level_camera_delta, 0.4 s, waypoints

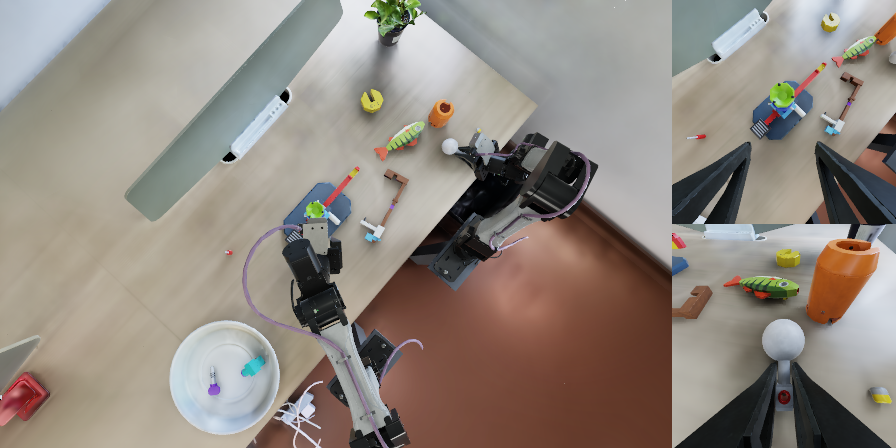R 361 1155 323, -74 52 42, 50 0 87, 15. L -48 950 53, -3 82 57, 100 0 6, 63. Camera 1176, 0 100 10, 100 0 0

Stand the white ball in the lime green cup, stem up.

R471450513478502509485 L501500500500500501499
